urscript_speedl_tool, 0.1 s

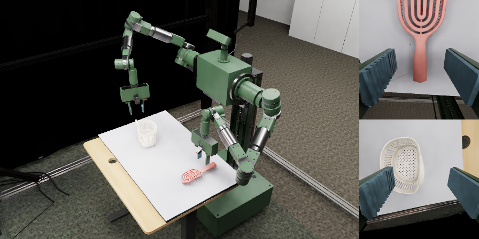R -243 1056 1630, 3 100 -9, -94 0 -34, 65. L 125 1185 1362, 0 100 0, -62 0 79, 55. Camera 1291, 0 56 83, 100 0 0

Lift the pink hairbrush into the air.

speedl(in_tool([0.000, 0.000, 0.000, 0.00, 0.00, 0.00]), a=5) # right
rq_move(62) # right
speedl(in_tool([0.002, 0.009, 0.004, 0.00, 0.00, 0.00]), a=5) # left
rq_move(90) # left
